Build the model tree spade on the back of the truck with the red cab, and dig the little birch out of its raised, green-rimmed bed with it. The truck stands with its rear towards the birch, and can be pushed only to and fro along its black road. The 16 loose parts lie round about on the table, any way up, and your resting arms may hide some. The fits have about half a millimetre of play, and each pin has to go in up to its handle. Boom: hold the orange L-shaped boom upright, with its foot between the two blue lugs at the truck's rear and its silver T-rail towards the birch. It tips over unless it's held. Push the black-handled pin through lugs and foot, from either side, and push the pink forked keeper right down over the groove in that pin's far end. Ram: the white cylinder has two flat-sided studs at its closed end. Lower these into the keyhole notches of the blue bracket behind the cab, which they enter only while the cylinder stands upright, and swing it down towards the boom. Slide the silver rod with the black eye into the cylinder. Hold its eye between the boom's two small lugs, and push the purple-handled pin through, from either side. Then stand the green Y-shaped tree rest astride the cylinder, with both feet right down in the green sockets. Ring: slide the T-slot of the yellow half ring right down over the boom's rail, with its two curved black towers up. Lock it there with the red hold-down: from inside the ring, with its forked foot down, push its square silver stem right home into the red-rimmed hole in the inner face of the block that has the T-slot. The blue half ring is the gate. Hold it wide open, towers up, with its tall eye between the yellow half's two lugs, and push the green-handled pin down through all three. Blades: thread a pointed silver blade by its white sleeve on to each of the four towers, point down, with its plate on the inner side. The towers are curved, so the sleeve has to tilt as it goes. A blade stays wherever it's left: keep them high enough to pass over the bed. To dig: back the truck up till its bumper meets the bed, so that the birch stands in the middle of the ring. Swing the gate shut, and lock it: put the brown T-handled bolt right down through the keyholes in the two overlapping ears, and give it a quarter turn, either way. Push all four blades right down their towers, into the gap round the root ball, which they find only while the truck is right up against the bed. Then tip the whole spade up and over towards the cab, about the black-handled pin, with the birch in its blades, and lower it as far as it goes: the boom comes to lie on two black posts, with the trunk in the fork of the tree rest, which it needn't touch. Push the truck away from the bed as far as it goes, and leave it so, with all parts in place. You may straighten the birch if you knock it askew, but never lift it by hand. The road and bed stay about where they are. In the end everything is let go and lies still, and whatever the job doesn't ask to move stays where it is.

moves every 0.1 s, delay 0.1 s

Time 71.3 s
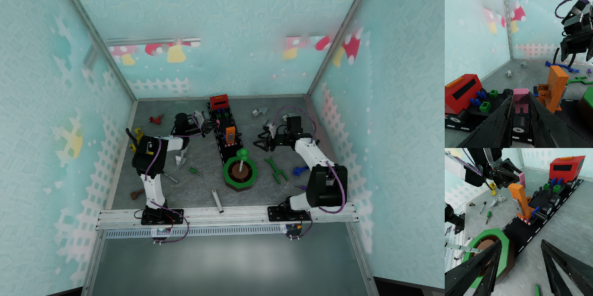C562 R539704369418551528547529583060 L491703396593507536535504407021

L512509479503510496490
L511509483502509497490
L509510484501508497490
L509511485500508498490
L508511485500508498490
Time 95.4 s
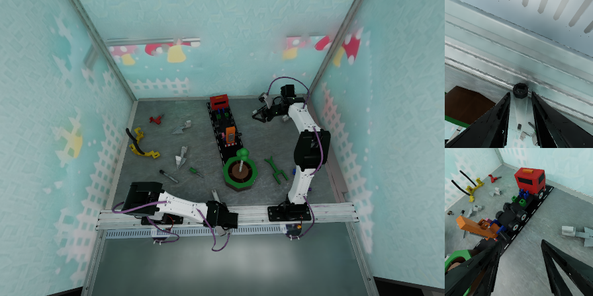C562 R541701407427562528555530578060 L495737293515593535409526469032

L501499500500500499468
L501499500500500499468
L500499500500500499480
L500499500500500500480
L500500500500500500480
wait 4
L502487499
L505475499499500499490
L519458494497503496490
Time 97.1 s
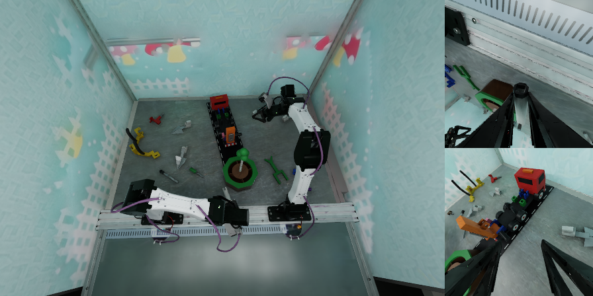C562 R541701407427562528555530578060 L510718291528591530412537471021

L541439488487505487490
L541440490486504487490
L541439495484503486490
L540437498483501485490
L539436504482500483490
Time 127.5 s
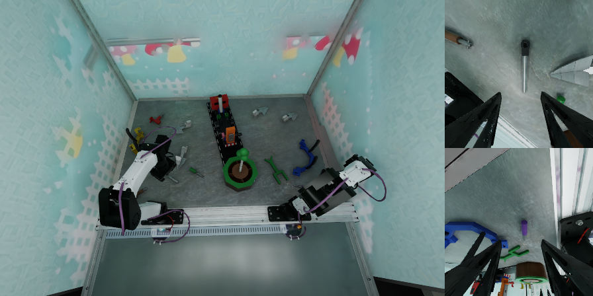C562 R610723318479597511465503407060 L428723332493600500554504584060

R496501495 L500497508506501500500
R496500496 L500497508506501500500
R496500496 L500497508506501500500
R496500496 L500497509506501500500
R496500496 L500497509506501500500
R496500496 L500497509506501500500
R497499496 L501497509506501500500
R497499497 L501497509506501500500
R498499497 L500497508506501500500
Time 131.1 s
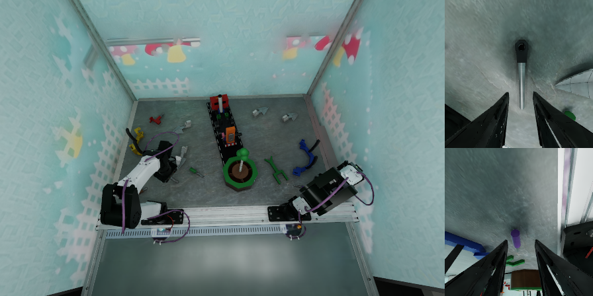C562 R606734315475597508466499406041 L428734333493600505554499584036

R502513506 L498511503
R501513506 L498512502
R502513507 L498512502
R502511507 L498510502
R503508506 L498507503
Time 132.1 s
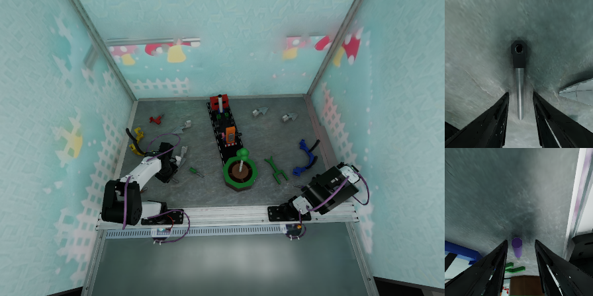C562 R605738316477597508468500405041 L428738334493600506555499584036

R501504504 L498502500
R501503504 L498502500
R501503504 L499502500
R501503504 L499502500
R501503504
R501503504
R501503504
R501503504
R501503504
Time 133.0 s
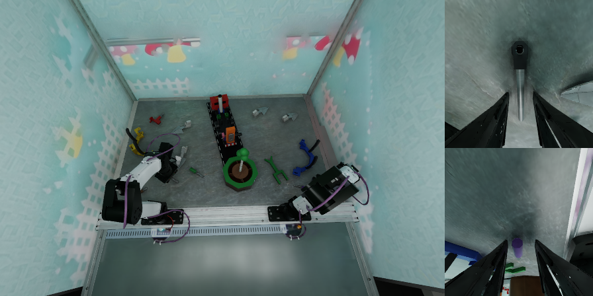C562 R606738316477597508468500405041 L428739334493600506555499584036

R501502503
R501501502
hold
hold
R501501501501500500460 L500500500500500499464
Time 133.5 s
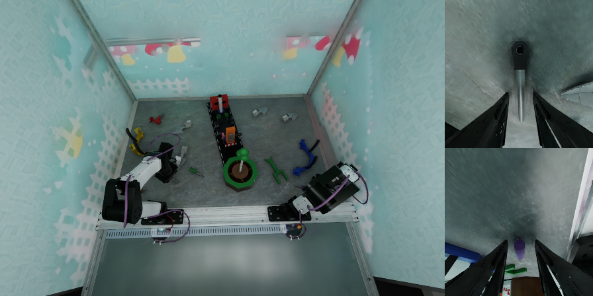C562 R606739317477597508467500405041 L428739334492600505555500584036

R501500501501500500460 L500500500500500499464
R500500501501500500476 L500500500500500499479
R500500500500500500487 L501500500500500500492
R500500500500500500487 L502500500500500499492
R500500500500500500487 L502500500500500499492
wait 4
R500487502501499500490 L502487502
R501474504 L503475504501501499492
R500455515506494498490 L509462521505503497492
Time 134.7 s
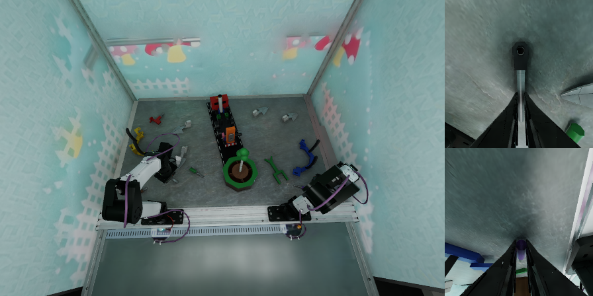C562 R606739317477597508467500406014 L427738334492600505555500584009

R500439527511489496490 L514452537509506494492
R495440531513486496490 L518455543510508493492
R487448530513485499490 L519463541508509493492
R482457526512485502490 L519473536506510493492
R485469518509489503490 L515482523503508495492
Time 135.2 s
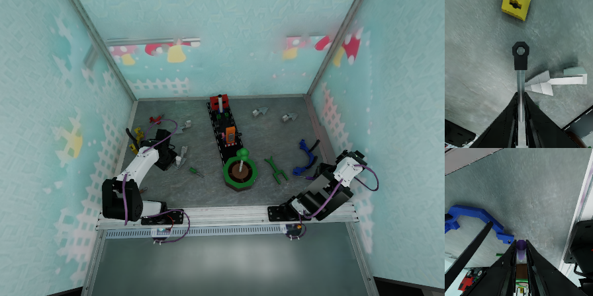C562 R607722326482597516480512403014 L431724349497598517559487580009

R487469519511489502490 L516480526505508494492
R487469521512488501490 L518477530507508494492
R485465525514485500490 L521473539510510493492
R488469522513488500490 L518477531508508494492
R487470521513488500490 L519477533510509494492
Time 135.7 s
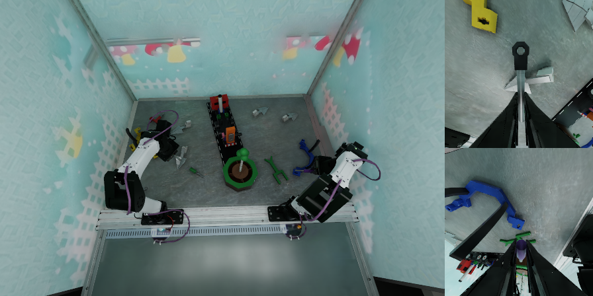C562 R602714333478595522493521402014 L434719359504597523564480575009

R486471521514488501490 L521476536511510494492
R484467525515485501490 L524472544513511493492
R487471521514488500490 L521475538512509494492
R487471522514487500490 L522474538513509494492
R486473522514487501490 L522473538513510494492
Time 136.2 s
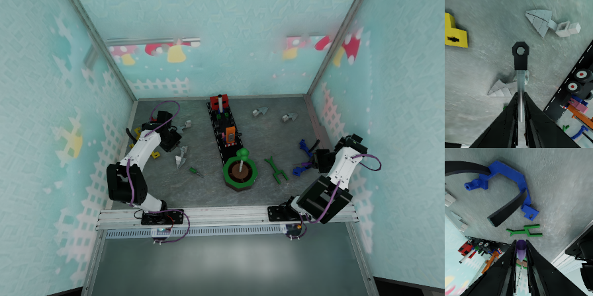C562 R598707339474592529505531405014 L438713370510595530568471567009

R484469525516485501490 L525469546515511493492
R487474521514488501490 L522472539513510494492
R487475521514487502490 L523472539514510494492
R486476522514486502490 L525471538514511494492
R484473526516484501490 L528467545516513493492
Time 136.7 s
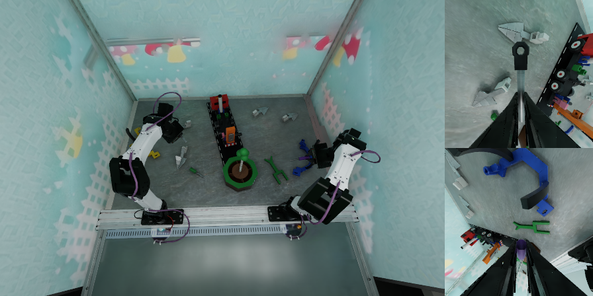C562 R594701345469589535517541410014 L443708381517591538572463558009

R487476522514487501490 L524470538515511494492
R487477523515487501490 L525470538516511494492
R488476525516486501490 L526468538516512494492
R485474529518484501490 L529464546518513493492
R489476526516487501490 L526467539516511494492
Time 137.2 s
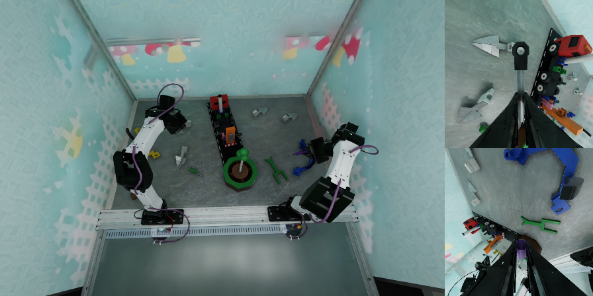C562 R589697350463585538528549418014 L448703394524585546576454546009

R489476527517487501490 L526467537517512494492
R488476528518486501490 L528465536518513495492
R486475531520484500490 L530461542520514494492
R484474534522482500490 L533458546522515494492
R484474536523482500490 L534458546523516494492
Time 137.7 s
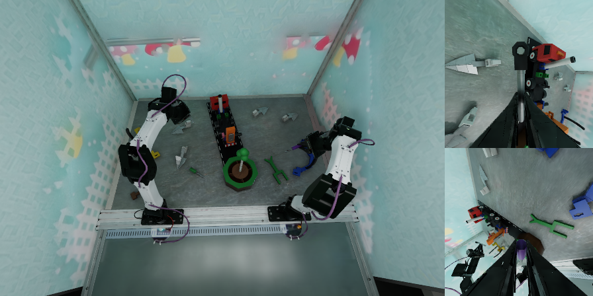C562 R585694357456580541538558428014 L454697406532578554578446531009

R486474535523483500490 L532459541522515494492
R485475536524482500490 L533458540524516495492
R484474537525481500490 L534456540525517495492
R485475534524482500490 L532457535524516495492
R483476536525481500490 L534455535525516495492
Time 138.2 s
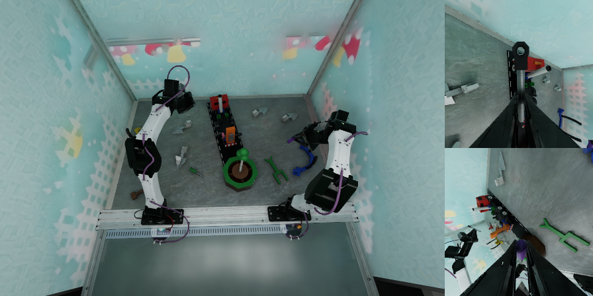C562 R580692365448573544548567444014 L460691419541568561579440512009

R482476537527481500490 L535454534527517495492
R485476533524483500490 L531457528524515496492
R483477535526482500490 L533455528526516496492
R482477538528481500490 L533454527527517497492
R478479541531479499490 L536451530531519497492
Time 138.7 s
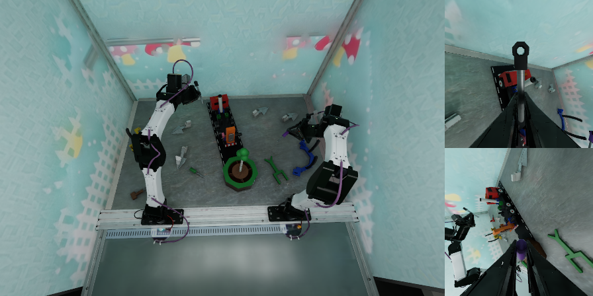C562 R575691374440566545556575464014 L467686431551555566578439490009

R476480543533477499490 L538451529533520497491
R476480543535477499490 L538454523533520497491
R476480543536477499490 L538455519534519498491
R476481542537478498490 L537455515535519498492
R475482541538478498490 L536455512536519498492
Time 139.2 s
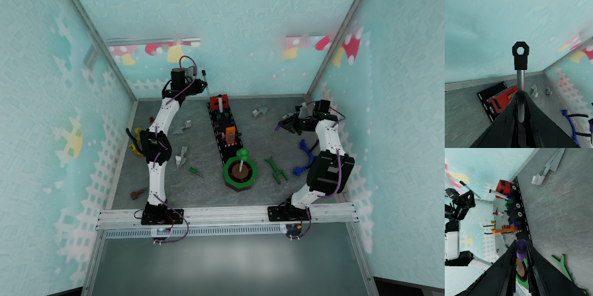C562 R566694387430556544561579499014 L477679443564535569573446459009

R474483539539479497490 L535458508537519498492
R474485537539479497490 L533462505537518499492
R473487534538480497490 L531468500536517499492
R473490531538480497490 L529471497535515499491
R472493528537481496490 L526477492531514499492
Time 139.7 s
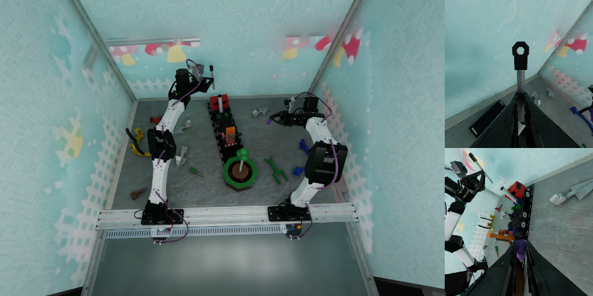C562 R557696399423545544561571535014 L485678449575516565565462434009

R473494524536483496490 L522484489527512499492
R479492517530486497490 L518490489521509499492
R482489514528488498490 L514494489516507499492
R485487512526489498490 L511490489514506499492
R485488511524490499490 L510488489512505499492
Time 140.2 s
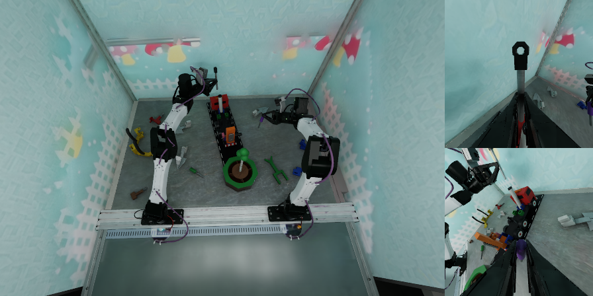C562 R550700406419538544558555560014 L489680449580505560559475423009

R487490508520491499490 L510483489511505499492
R488490506518491500490 L509479489510505498492
R489489505517492500490 L509476489510505498492
R488489505517492500490 L509478488509504498491
R489490503516492500490 L508478489509504498491
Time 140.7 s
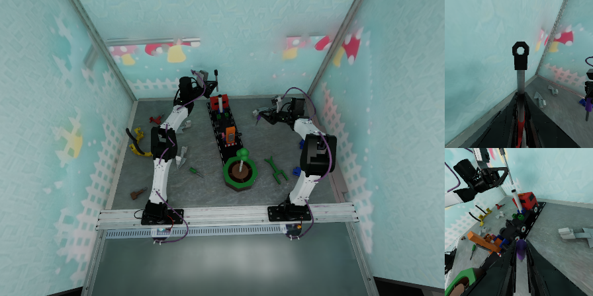C562 R547700409417534545556545569014 L490683448580504560559478422009

R489490503516493499490 L508477489508504498491
R490490503515493499490 L508470489509504498491
R492490502513494500490 L508469489510504498492
R493490502511494500490 L508469489509504498491
R496490501510495501490 L508469489509504498491
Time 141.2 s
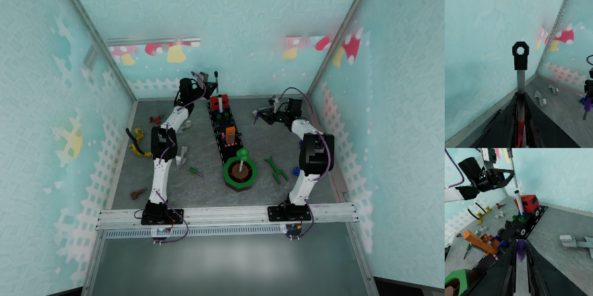C562 R544701410416531545554538575014 L490685448580504559559477422009

R496490500509495501490 L508470489509504498491
R496489500509496501490 L508470489509504498491
R496489499508496501490 L508470489509504498491
R497490499508496501490 L508470489509504498491
R496489499507496501490 L508471489508504498491
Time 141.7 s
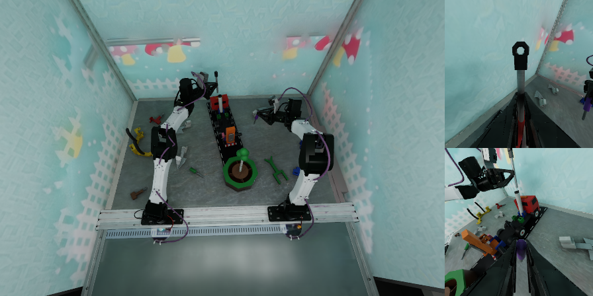C562 R544701410416531545554536576014 L490685448580503559559478422009

R496488499507496501490 L507472490508503498491
R496488499507496501490 L506473491507503499491
R497488499507496501490 L505474491507503499491
R496488499507496501490 L504473492507503499491
R496488499507496501490 L504473492506502499491
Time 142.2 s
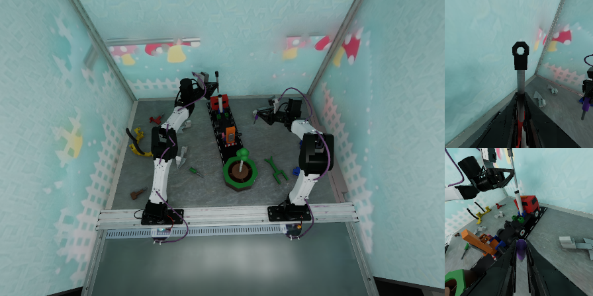C562 R544701410416531545554536576014 L491684448581502558558479421009

R496488499507496501490 L504473492506502499491
R497488499507496501490 L504473492506502499491
R496488499507496501490 L504473492506502499491
R497489499507496501490 L504473492506502499491
R497489499507496501490 L504473492506502498491
R497490499506496501490 L504474493506502498491
R497490499506496501490 L502475494506502499491
R497491499506496500490 L501480495505501499491
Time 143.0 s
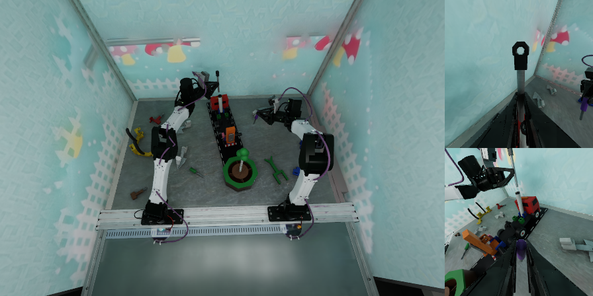C562 R543700410416530545553536577014 L492682447582501557557480420009

R497491500506497500490 L500483496504501499491
R498491500506497500490 L500484497504501499491
R498491500505497501490 L500484497504501499491
R498491500505497501490 L500484497504501499491
R498491500505497501490 L500484497504500499491
R498491500505497501490 L500483497504500499491
R498491500505497501490 L500484497504500499491
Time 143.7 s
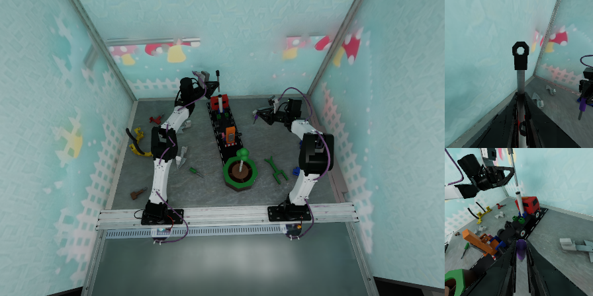C562 R543700410416530544553535577014 L492682446582501557556481419009

R498491500505497500490 L500485498503500499491
R499493500504498500490 L500487498503500499491
R499494501503499500490 L500489498
R500495501 L500489498
R500495501 L500489498
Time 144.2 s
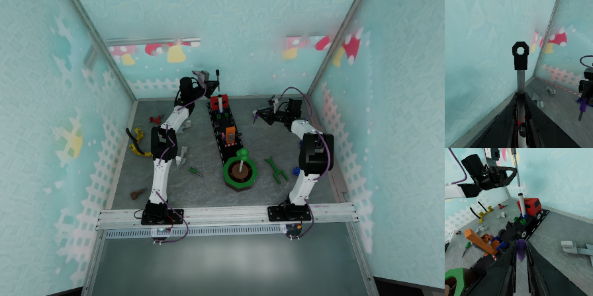C562 R543699410414528543551533579014 L492681446582500557556481419009

R500495501 L500489498
R500496501 L500489498
R500496501 L500490498
R500496501 L500492499
R500496501 L500496500
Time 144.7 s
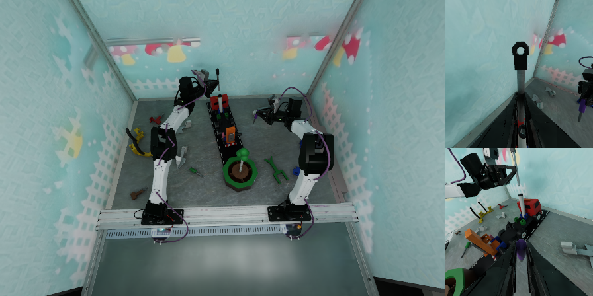C562 R543699410414528543551533580014 L492678446582499557556483419009

R500496501
R500496501
R500496501 L501502500
R500496501
R500496501 L501502500
R500496501 L500502501
R500496501 L500502501
R500497501
R500496501 L500502501
R500497501
R500497501 L500502501
R500497501 L500502501
R500497500
R500497501
R500497500
R500497500
R500498500
R500498500
R500498500 L501505500
R500498500 L501508499
R500498500 L501512498
R500498500 L502516497
R500498500 L502520496
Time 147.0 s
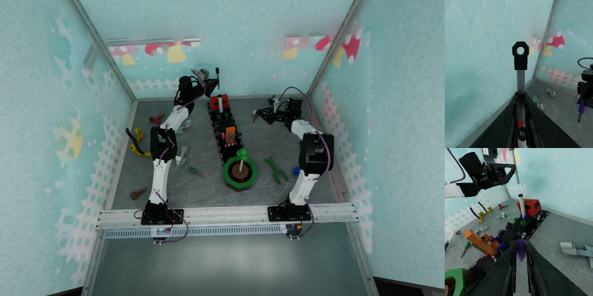C562 R543699410414528544551532580014 L492677446582497557556484419009

L502519496
L502513496
R500498500 L501510496
L501510496
L501509496
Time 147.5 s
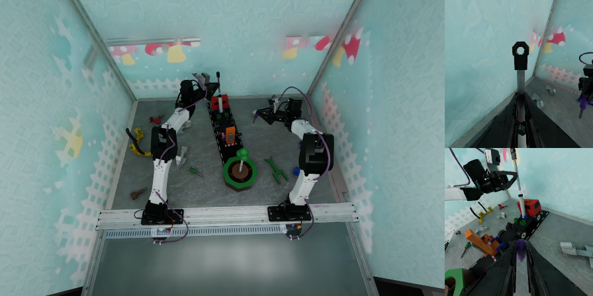C562 R543699410414528544551532580014 L493683445583498556555483418009

L501506497
L501503497
L500502498
L500503498
L499504498
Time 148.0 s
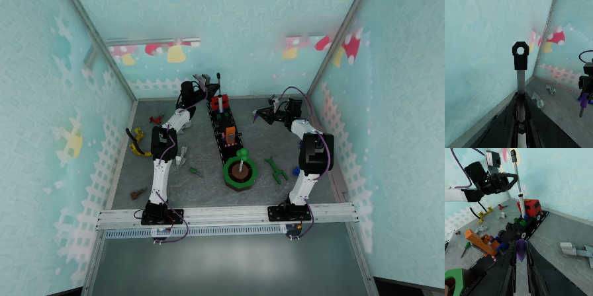C562 R543699410414527544551532580014 L493684444583498556555483418009

L499504498
L499504498
L499504498
L499504498
L499502498
L499498499
L500494499
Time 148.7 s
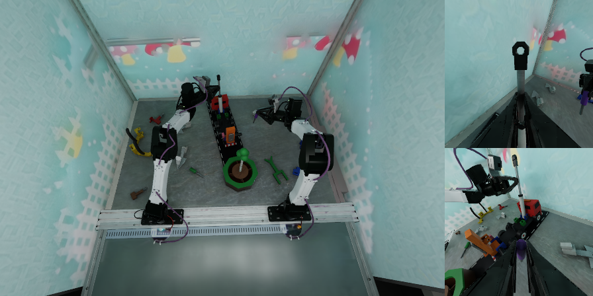C562 R543699410414527544551532580014 L493686444583499556555482419009

L500492499
L500493500
L500494500
L500494500
L499494500
L499495500
L500495500
L499495500
L499494500
L499495500
L500495500
L499495500
L499495500
L500498499
L500500499
L500502499
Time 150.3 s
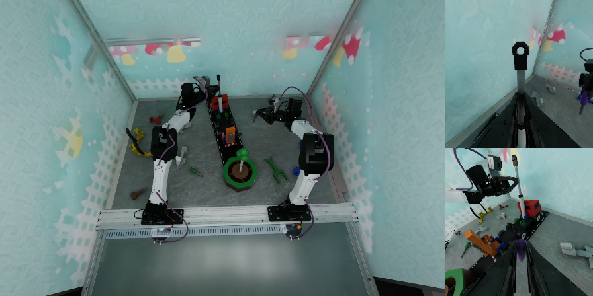C562 R543698410414527544551532580014 L493686444583499556555482418009

L500503499
L500504499
L500505499
L500503499
hold
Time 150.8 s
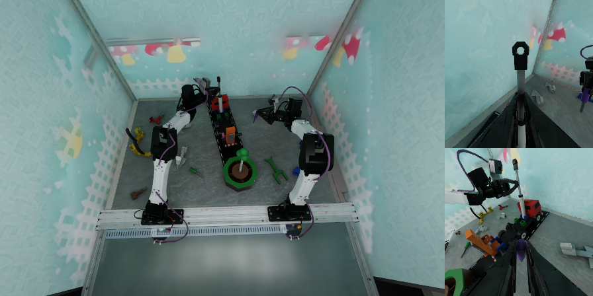C562 R543698410414527544551532580014 L493689443583499556555482418009

hold
L500498500
hold
hold
hold
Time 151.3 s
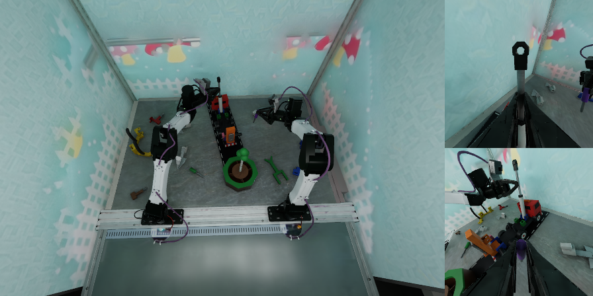C562 R543698410414527544551532580014 L493689443583498556555483418009

L500502500
L500505500
L500508499
L500509499
L500508500
L500507501499500500491
L500508501
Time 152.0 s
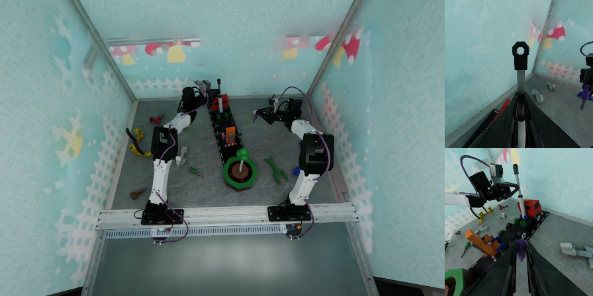C562 R543698410414527544551532580014 L493691442583499556555483418009

L500509501
L500509501
L500509501
L500508501
L500509501
